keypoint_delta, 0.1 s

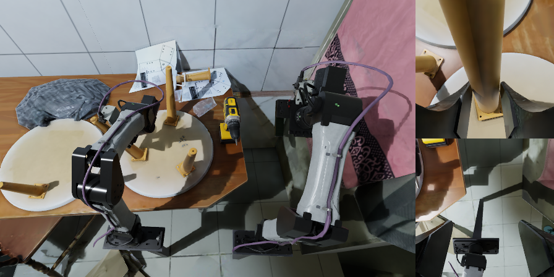R 263 569 363, 1 86 50, 100 1 -3, 87. L -325 736 436, -83 54 15, 18 0 98, 37. Camera 891, 1 86 51, 100 -1 0

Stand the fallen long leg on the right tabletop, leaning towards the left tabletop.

R500500500 L497502503488491466502491538
